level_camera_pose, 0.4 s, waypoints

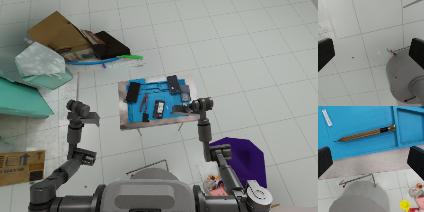R 153 1254 527, -15 96 25, 99 16 -5, 94. L -450 1233 434, 1 100 0, 100 -1 -1, 94. Camera 1316, 0 91 42, 100 0 0
R538814382485596525599516495094 L388808358501600500600499499094

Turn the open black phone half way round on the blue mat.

R500811392499595531600501500094 L387808358
